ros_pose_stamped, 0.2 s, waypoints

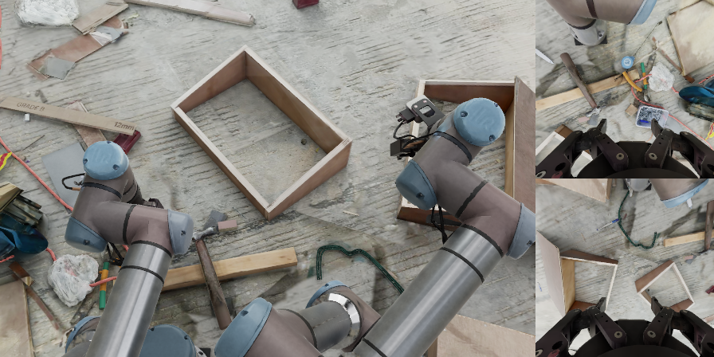R 376 -297 409, 45 2 -89, -1 100 2, 88. L 310 349 247, 19 7 -98, 11 99 9, 87. Camera -289 24 1305, 56 1 -83, 1 -100 0
right_pose: {position: {x: 0.3757, y: -0.2975, z: 0.4094}, orientation: {x: -0.003, y: 0.972, z: 0.012, w: 0.233}}
right_gripper: {position: 0.0876}
left_pose: {position: {x: 0.3100, y: 0.3491, z: 0.2467}, orientation: {x: 0.057, y: 0.993, z: 0.041, w: 0.092}}
left_gripper: {position: 0.0872}

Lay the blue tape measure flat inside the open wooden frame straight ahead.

left_pose: {position: {x: 0.2377, y: 0.3730, z: 0.1423}, orientation: {x: 0.100, y: 0.994, z: 0.035, w: -0.016}}
